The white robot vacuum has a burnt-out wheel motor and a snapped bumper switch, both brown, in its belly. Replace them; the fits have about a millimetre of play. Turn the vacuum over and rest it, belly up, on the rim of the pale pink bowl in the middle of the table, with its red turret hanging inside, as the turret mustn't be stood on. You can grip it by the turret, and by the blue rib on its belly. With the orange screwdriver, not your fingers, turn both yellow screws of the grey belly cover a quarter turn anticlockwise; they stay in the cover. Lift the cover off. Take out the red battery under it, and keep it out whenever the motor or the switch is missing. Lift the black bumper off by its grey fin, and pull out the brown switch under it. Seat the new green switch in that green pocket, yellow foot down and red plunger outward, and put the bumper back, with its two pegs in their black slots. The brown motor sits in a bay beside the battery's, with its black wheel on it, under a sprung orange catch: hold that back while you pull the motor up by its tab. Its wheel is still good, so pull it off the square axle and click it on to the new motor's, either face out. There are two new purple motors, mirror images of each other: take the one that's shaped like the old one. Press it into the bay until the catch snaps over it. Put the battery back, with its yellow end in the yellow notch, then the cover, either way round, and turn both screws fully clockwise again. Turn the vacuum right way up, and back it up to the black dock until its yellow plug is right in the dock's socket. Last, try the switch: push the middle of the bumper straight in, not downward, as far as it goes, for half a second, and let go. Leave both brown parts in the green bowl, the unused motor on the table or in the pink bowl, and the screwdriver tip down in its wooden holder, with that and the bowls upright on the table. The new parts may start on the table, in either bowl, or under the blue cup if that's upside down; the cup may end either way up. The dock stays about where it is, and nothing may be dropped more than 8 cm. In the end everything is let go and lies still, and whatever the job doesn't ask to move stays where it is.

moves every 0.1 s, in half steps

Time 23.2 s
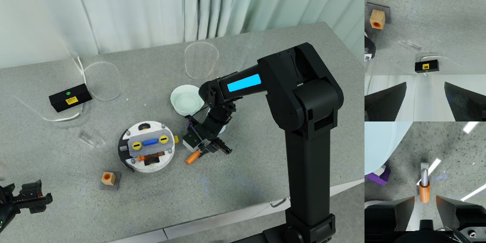C558 R514672328464586464570499428035 L420626289490571570401503483048

R500530506 L561494543505508474485
R501532502502500499500 L576490556507510467500
R502522501 L597488570508512456500
R502512501 L611486578507512450500
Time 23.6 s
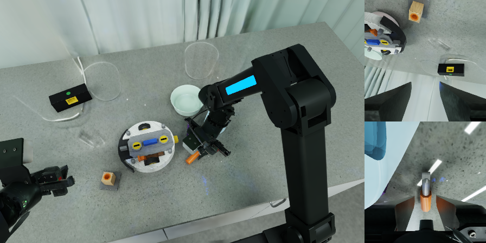C558 R514676329464586465570500428035 L436626299513569571404525492040

R502504501501498498465 L619486580502514447500
R502504501501498498465 L617486580498514446500
R502504501501500498478 L620488576492516446500
R502504501501500498483 L621488574487518447500
